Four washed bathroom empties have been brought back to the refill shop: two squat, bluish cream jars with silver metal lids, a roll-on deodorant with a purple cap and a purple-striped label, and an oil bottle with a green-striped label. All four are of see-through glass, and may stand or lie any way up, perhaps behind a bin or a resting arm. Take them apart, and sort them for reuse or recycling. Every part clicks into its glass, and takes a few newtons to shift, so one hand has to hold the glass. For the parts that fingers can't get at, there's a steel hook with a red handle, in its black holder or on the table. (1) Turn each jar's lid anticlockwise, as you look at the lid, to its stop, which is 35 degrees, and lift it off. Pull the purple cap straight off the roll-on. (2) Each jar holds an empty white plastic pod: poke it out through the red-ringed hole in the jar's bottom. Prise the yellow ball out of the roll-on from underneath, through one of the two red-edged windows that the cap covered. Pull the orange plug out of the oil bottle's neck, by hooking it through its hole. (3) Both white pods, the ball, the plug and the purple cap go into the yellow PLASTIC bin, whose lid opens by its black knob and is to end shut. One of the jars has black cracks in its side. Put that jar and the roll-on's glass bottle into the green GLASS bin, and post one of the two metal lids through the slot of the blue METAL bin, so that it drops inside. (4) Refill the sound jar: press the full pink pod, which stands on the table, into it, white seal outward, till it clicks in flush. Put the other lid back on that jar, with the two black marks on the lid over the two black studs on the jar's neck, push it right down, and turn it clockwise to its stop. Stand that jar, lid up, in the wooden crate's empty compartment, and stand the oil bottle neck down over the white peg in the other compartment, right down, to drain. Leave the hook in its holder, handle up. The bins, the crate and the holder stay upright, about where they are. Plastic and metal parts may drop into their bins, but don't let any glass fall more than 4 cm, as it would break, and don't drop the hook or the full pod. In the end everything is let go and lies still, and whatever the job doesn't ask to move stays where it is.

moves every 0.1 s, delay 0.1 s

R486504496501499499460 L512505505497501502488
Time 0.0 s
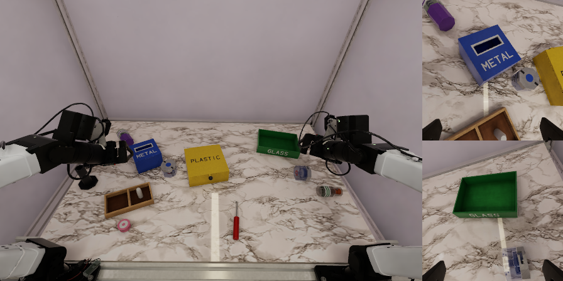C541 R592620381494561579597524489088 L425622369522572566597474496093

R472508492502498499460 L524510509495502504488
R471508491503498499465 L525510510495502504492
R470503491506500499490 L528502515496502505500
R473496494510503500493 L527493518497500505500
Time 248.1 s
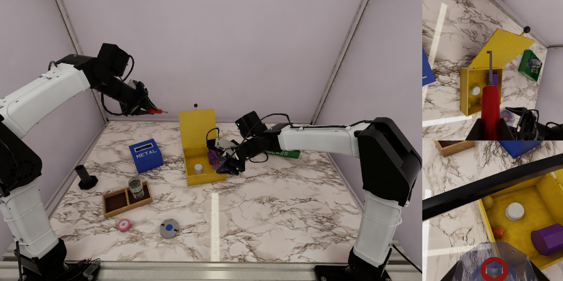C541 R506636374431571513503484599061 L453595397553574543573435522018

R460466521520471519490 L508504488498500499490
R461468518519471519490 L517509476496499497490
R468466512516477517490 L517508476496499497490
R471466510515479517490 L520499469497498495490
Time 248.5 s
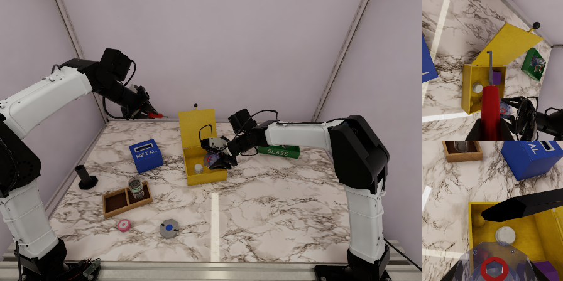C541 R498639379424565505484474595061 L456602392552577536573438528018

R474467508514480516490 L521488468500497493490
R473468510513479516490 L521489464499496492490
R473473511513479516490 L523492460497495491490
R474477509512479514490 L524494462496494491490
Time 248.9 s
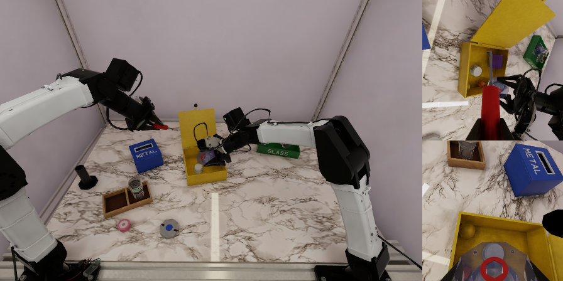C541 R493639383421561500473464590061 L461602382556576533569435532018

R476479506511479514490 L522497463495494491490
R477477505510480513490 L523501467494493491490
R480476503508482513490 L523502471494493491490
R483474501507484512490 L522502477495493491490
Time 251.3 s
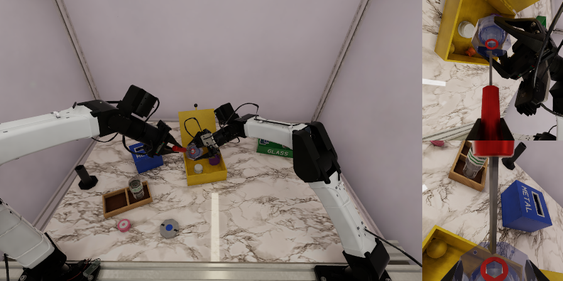C541 R483636387414549485457448574061 L477612367565571528554432550018

R501504500
R501504500
R501504500
R501504500
R501504500
R501504500
R501504500
R501504500
R501504500
R501504500
R501503500
R500503500
R500502500
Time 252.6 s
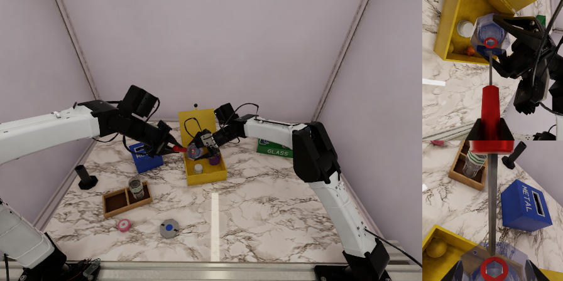C541 R483636387414550485457448574061 L477612367565571528553432550018

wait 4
L500501503500499499490
L501502506501499499490
L501502508
L502503509
L502505508
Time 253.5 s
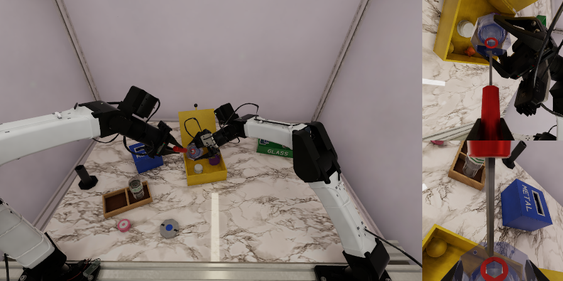C541 R483636387415550486457448574061 L477613368565571528553432550018

L502506507
L501504505
L501501505
L501499505
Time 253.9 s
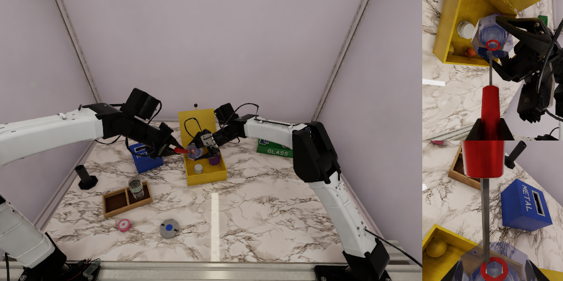C541 R483636387415550486457448574061 L478614368565571528553432550018

L500499505
L500499504
L500499504
L500500504
L500500503
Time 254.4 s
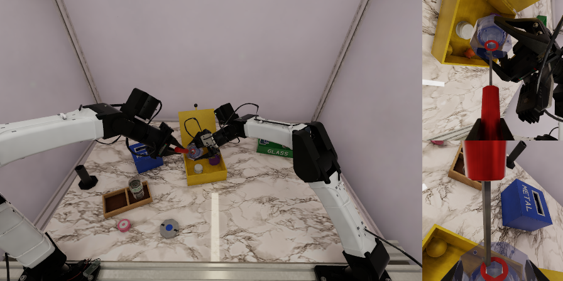C541 R483636387415550486457448574061 L478614368565570528553431550018

L499499503
L499499502
L499499501
L499498501
L499499501
L499499501
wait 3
R500501499
R500501498499500500490
R500501498
R501501498
R501502498
R500502498
R500501498
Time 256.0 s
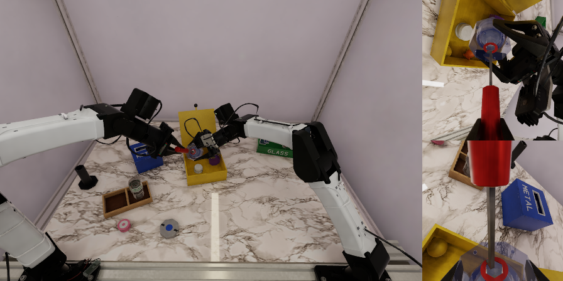C541 R484637387415550485457449575061 L478615369565570528553431550018

hold
hold
hold
R499497500
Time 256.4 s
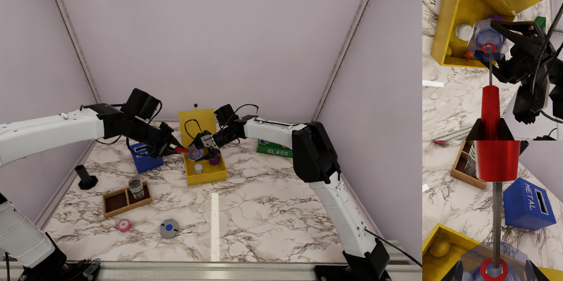C541 R484637386415551485457450575061 L478615369565570528553431550018

R499497500
R499497501
R499497500
R499497500
R499497500
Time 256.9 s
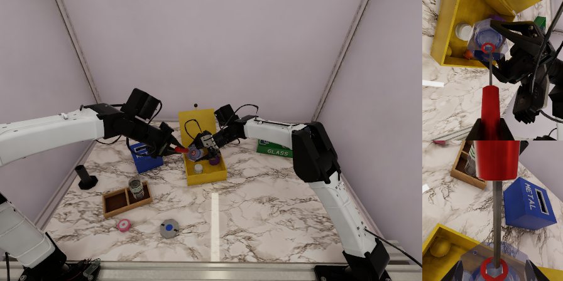C541 R484637386415550485457450575061 L478615369565570528553431550018

R500497500
R500497500
R500497500
R500498500
R500498500
R500498500
R500498500
R500498500
R500498500
R500498500
R500498500
R500498500
R500498500
R499496498500499501490
R499495496499498502490
R499494494498497503490
R498493493498496504490
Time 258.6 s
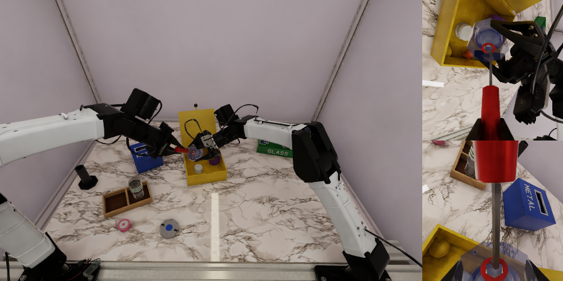C541 R484637386415549484457450575061 L478615369565570528553431550018

R498493493498496504490
R498492493497496504490
R498492493497496504490
R499492493497496504490
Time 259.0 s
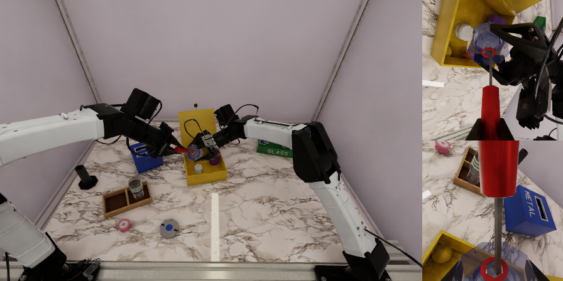C541 R483635384414546480456450575061 L478615369565570528553431550018

R499492493498496504490
R499492493498496504490
R499494495498497503490
R499495496499498502490
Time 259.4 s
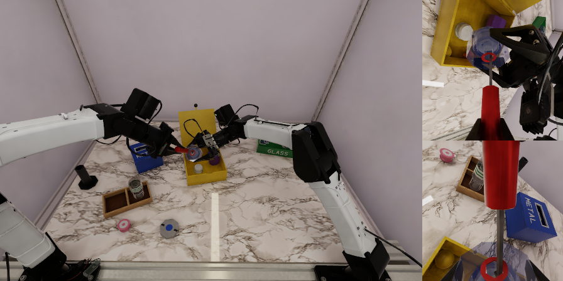C541 R483634383413543477455451575061 L478615369565570528553431550018

R500496498
R500497498
R500497498
R500497498
R500497498
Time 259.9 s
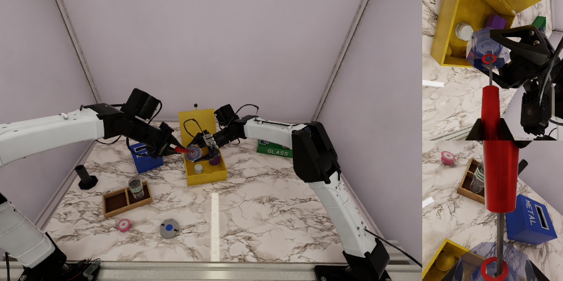C541 R483634382413543476455451575061 L478615369565570528553431550018

R500497499
R500498499
hold
hold
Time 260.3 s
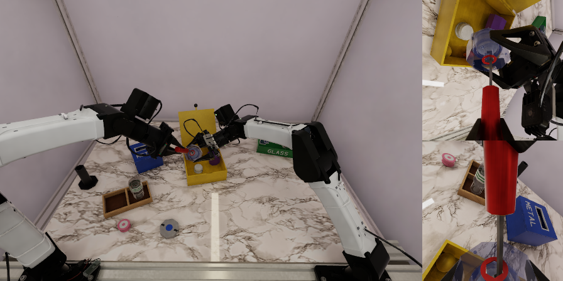C541 R483633382413542475455450574061 L478615369565570528553431550018

hold
hold
hold
hold
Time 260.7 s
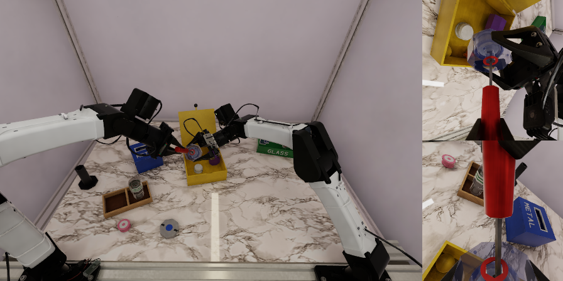C541 R483633382412542475455450574061 L478614369565570528553431550018

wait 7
L501503500497495504490
L501506500493491509490
L508503502493491509490
R500502500 L512503506495492508490
R501502500 L512504507497494505490
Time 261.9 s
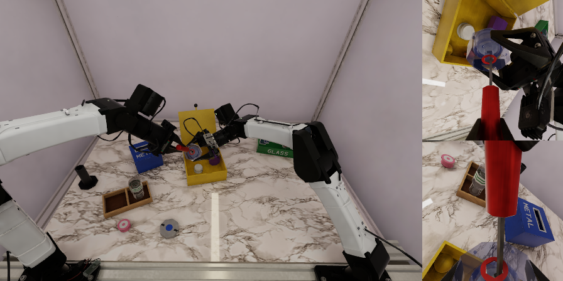C541 R483632382412541476456449574061 L480613369560575529554436555018

R500502499 L509504505498495503490
R499500497499499500490 L507506506499496502490
R498498495499498501490 L505507507
R497496493499497501490 L505509508
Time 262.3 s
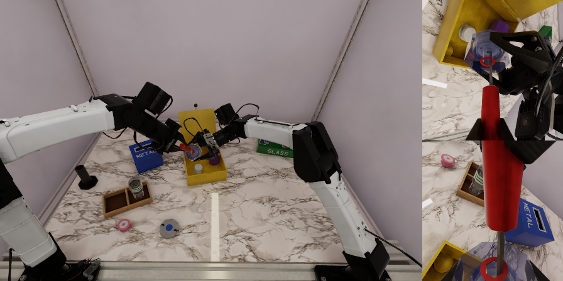C541 R483632382412541476456449574061 L481613370557577529554438557018

R497495494499498502490 L504509508
R497493494499497502490 L505510508
R496492494499497503490 L505512508
R496490492500497503490 L506514509499499500490
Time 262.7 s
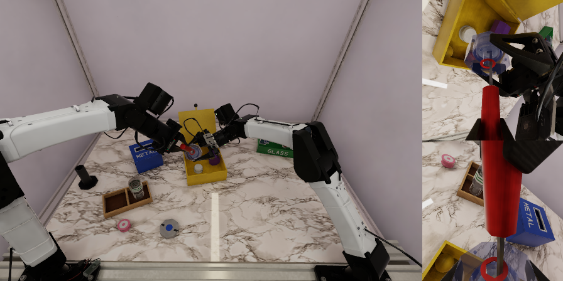C541 R483633382412542476455450574061 L481614371557577529554438557018

R496490493500497503490 L506514509
R496490493500497503490 L505513508
R496491493500497503490 L504509506
R496491494500497503490 L502506504
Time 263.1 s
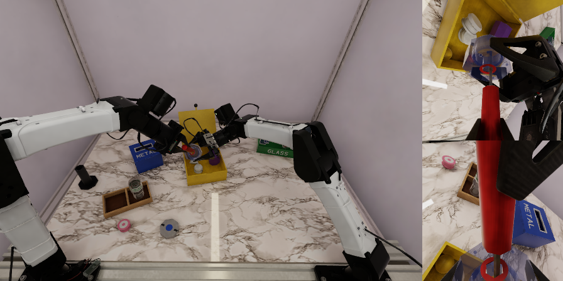C541 R483632382412541475455450574061 L482616372557577529554439557018

R496491494500497503490 L502506504
R496491494500497503490 L502506504
R496492495500498502490 L502506503
R497493496 L501505503
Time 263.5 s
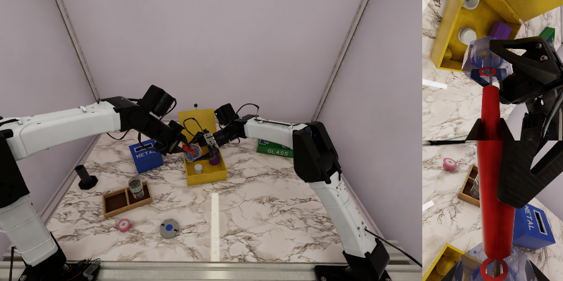C541 R482631381412540473455450574061 L483617372556577529554439558018

R497494498 L500502502
R498496499
R499498500
hold
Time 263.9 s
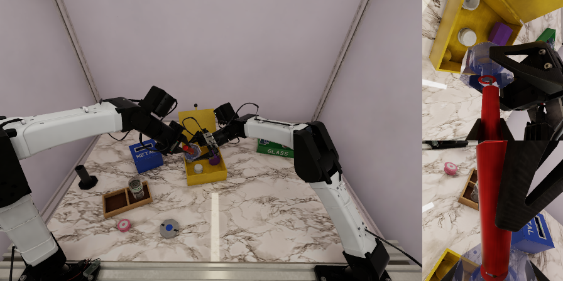C541 R482630380412539473455449573061 L483617373556577529554439558018

hold
L501497501501499500490
L502494501502498501490
L504490501503498500490
L505486501504498500490
L508481500505499499490
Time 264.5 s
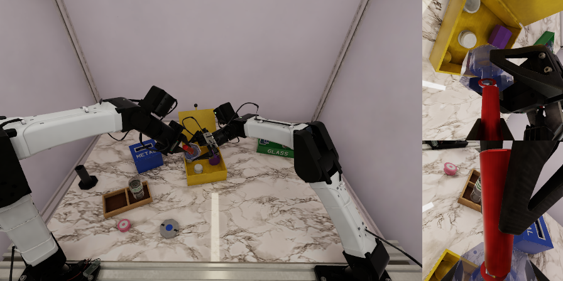C541 R482630380412539473455449573061 L482617374555578531553439559018

L509477500505499498490
L508478501505500498490
R501503501 L508479500505501498490
R501505501 L507479497504501498490
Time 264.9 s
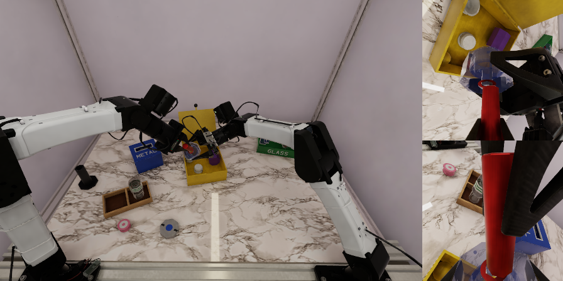C541 R481629380412539473455448572061 L482616374554578532552439560018

R501506500 L506478494504501499490
R501506500 L505475492504501498490
R501506500 L504473490504501498490
R501506500 L504471488504501498490
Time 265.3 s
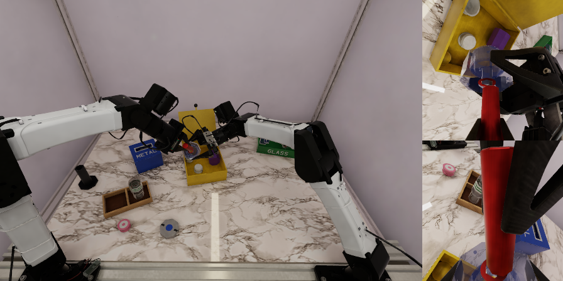C541 R481628380412539473455448572061 L482615373553578533552440560018

R501506500 L503469485503502497490
R501506500 L501468482503502498490
R501505500 L498468480502502498490
R501505500 L496469477501501499490
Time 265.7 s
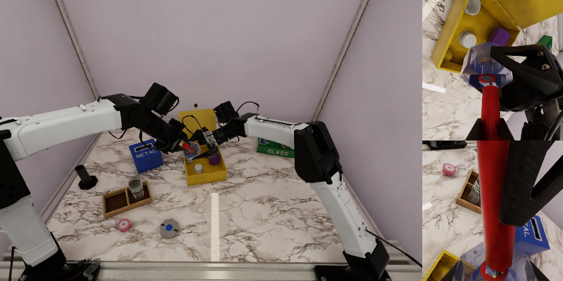C541 R481628380412539473455448572061 L482613371552579533552440560018

R501505500 L495471475500501499490
R501505500 L494475475499501500490
R500505500 L494478478
R500505501 L494479476
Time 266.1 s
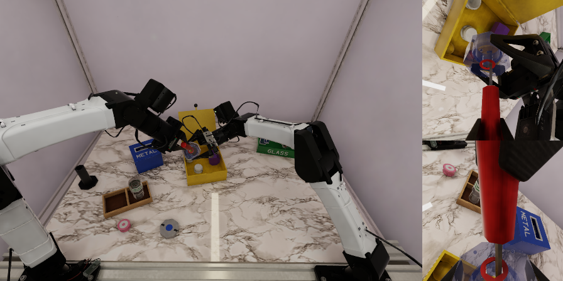C541 R481629380412539473455448573061 L481609368553578533552440561018

R500505501 L494478473499502501490
R500504501 L494480475
R500504501 L494483479
R500504501 L494487484
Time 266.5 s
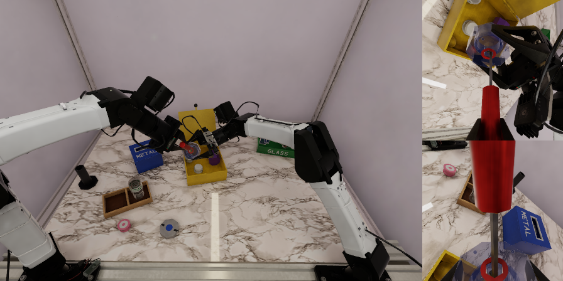C541 R481629380412539473455448573061 L481606365553578532552440560018

R500504501 L495490486
R500504501 L495490486
R500504501 L496490488
R500504501 L497492491
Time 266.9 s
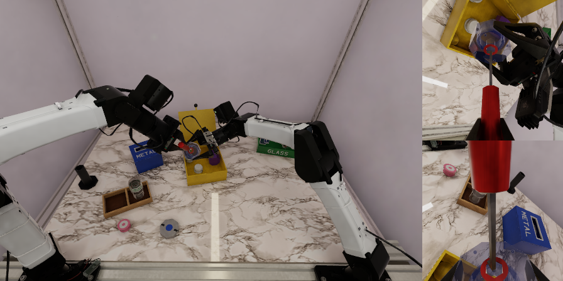C541 R481629380412539473455448573061 L480605363553579531553440560018

R500504501 L498497496
R500503501 L499502499
L500505500
L501504501
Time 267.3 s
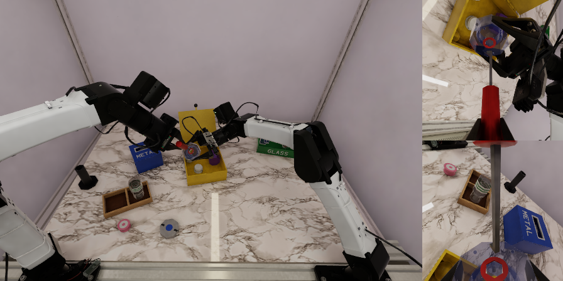C541 R481630380412539473455449573061 L479603361553579531553440560018

L501504502
L501503502
L501503501
L501503501
L501503501
L501503501
L501503501
L501503501
L501503501
L501503501
L501503501
L501503501
L501503501
L500502500
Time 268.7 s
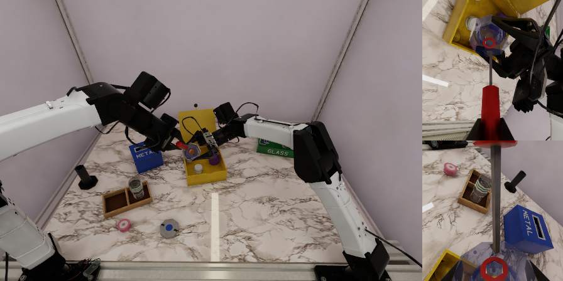C541 R481630380412539473455449573061 L480603361553579531553440560018

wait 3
L497497496503503504490
L495493493506506507490
L489490491509510512490
L482485490512513516490
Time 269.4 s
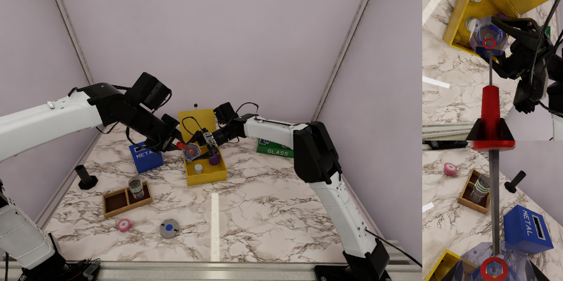C541 R481630380412539473455449573061 L480604360551580532558441557018

L475481493514515518490
L470479495516516519490
L466482495515517520490
L463482495515517520490
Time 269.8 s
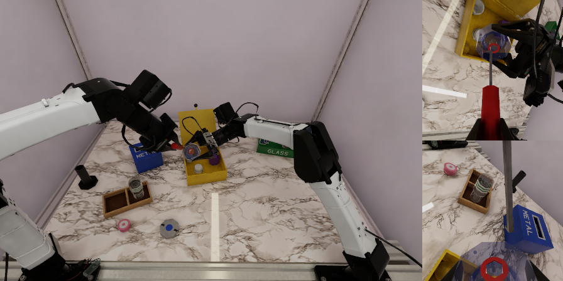C541 R481630380412539473455449573061 L474603359540585534576448540018

L460479496514518520490
L459477496514519520490
L457478499513519520490
L454481501512518521490
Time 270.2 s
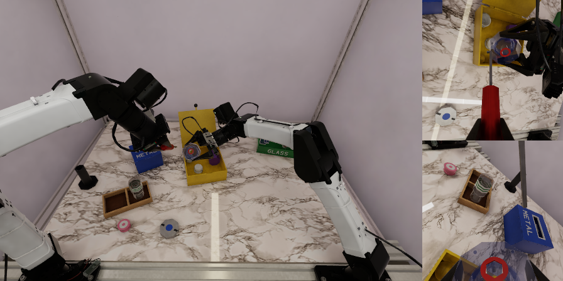C541 R481630380412539473455449573061 L466601359532588536589459520018

L453483501511519521490
L453484501510519522490
L454484501509520522490
L454483501508520522490
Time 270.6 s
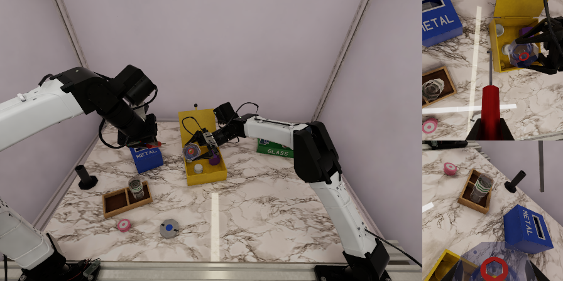C541 R481630380412539473455449573061 L457601360522590538597474504018

L454484500507521522490
L453484500506521522490
L453485499505521522490
L453485499504522521490
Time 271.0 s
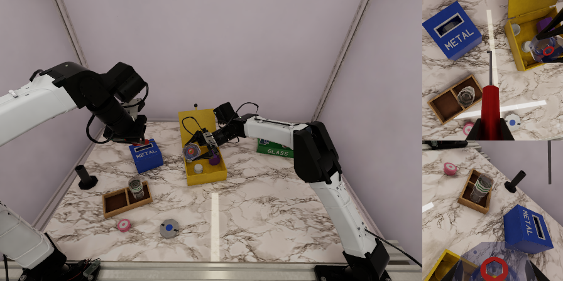C541 R481630380412539473455449573061 L446600362512592538599493486018

L453486499503522521490
L454486499502522521490
L454486499501522522490
L455486499501523521490
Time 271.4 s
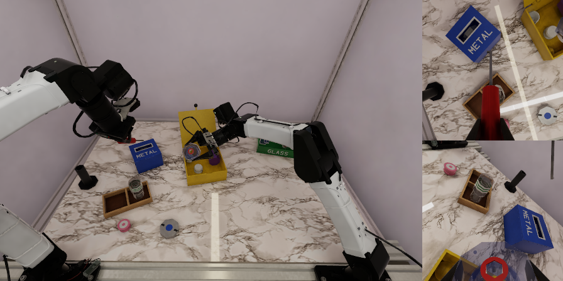C541 R481630380412539473455449573061 L435600364503593537594510467018

L455487499499523521490
L455489499498523521490
L456489498497523521490
L458490498496523521490
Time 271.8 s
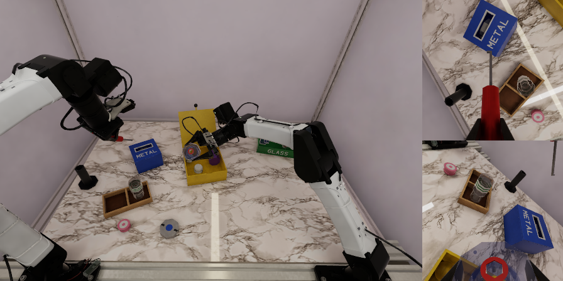C541 R481630380412539473455449573061 L423600367493593535581526447018

L458491498494523521490
L458492498493523521490
L459494499492523521490
L459497499490522521490
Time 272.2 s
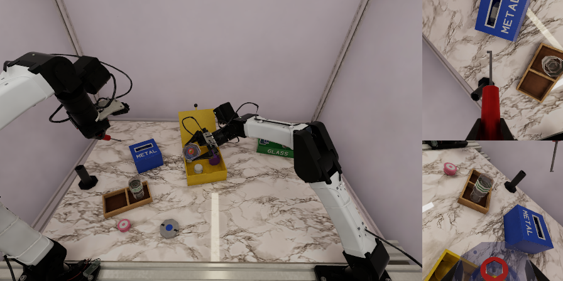C541 R481630380412539473455449573061 L414599368485593534566535433018

L461498500489523520490
L461498500488522519490
L461498499487523519490
L462498499486523518490
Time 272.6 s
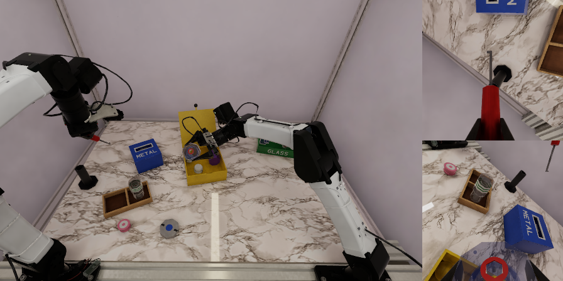C541 R481630380412539473455449573061 L404601370476592530546538419018

L463499498485523518490
L464499498485522517490
L466501497484522517490
L467501497483522516490
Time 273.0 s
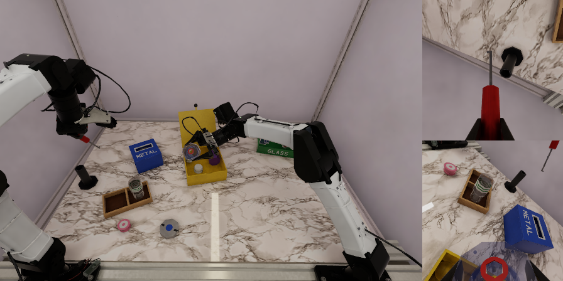C541 R481630380412539473455449573061 L395604372468592524521531407018

L468503497483522515490
L470504497483521514490
L477501496486516511490
L481502496487515510490
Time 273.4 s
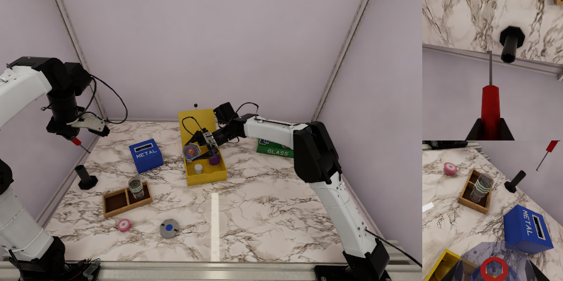C541 R481630380412539473455449573061 L388606372462591519501520402018

L484504496488513509490
L483504495488512509490
L484505494489509508490
L486507493488508508490
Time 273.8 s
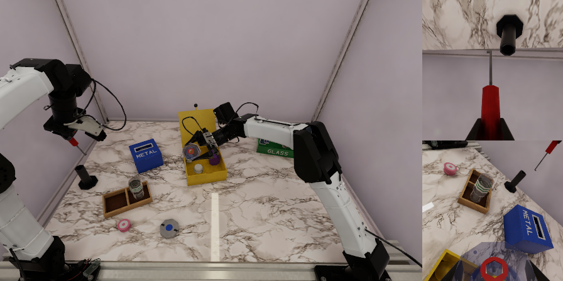C541 R481630380412539473455449573061 L386607373459589517489514402018

L488509492488508507490
L489510492488508507490
L490509491489507506490
L491505491491505505490
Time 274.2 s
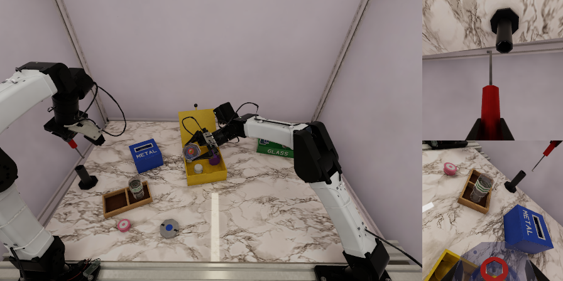C541 R481630380412539473455449573061 L385610374456589515482507402018

L492503492493503504490
L492501491494502504490
L492501491494501503490
L492501490494500503490
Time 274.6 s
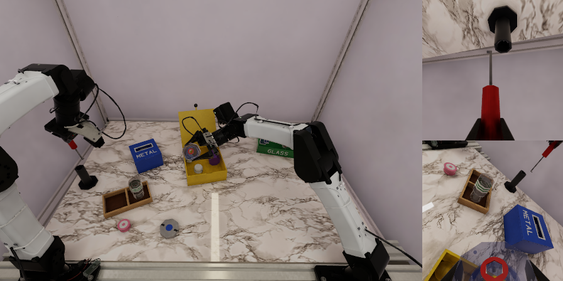C541 R481630380412539473455449573061 L385610374456589515480506402018

L493500490494500503490
L493500491495500503490
L494500491495500502490
L496500493497500501490
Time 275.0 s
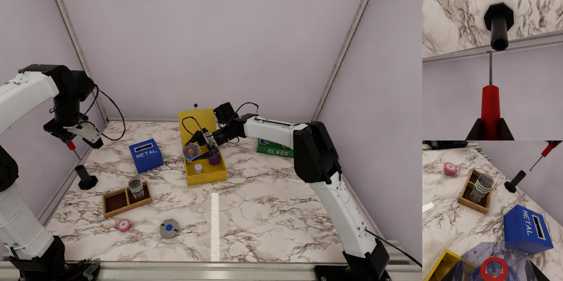C541 R481630380412539473455449573061 L384610373454588513479503402018

L498500495
L500500498
hold
hold
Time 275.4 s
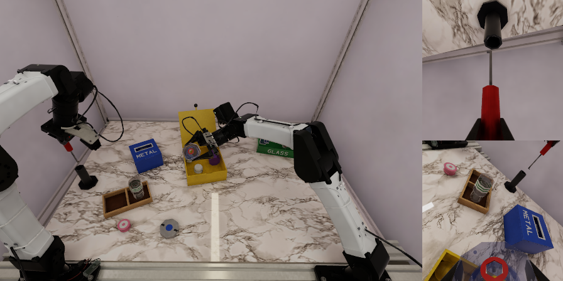C541 R481630380412539473455449573061 L383610372454588511479501402018

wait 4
L499503502501499501490
L497507503502499501490
L496511501502498502490
L496511501502498502490
L497505502503498501490
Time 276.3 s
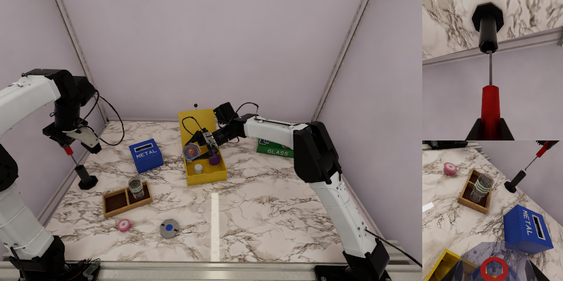C541 R481630380412539473455449573061 L383615370453588507479497402018

L497498503505499501490
L498502508507499501490
L498509510508499500490
L499515510508499500490
